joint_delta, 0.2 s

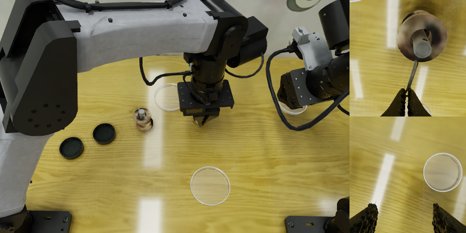R joints 16 65 47 -46 0 -1, 256 -236 123, 42 13 -90, 28 -96 0, 53. L joints -58 127 109 -75 3 -64, 219 -48 72, -7 1 -100, 11 -99 -2, 5. Camera -86 1 564, 54 2 -84, 2 -100 0

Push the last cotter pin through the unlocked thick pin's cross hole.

R500500500500500500501 L499499498509488493495
